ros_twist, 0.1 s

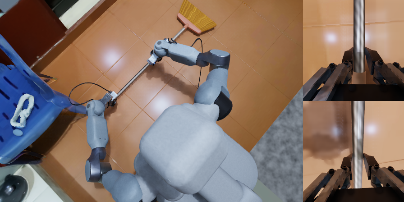R 447 -415 57, 23 -5 -97, 97 -2 23, 22. L 467 -6 59, 10 -42 -90, -99 4 -12, 21. Camera 97 23 1435, 11 -13 -99, -76 -65 0

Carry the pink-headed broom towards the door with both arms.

right_twist: {linear: {x: 0.228, y: 0.018, z: -0.009}, angular: {x: 0.00, y: 0.00, z: 0.41}}
right_gripper: {position: 0.000}
left_twist: {linear: {x: 0.067, y: 0.012, z: -0.008}, angular: {x: 0.01, y: 0.00, z: 0.39}}
left_gripper: {position: 0.000}
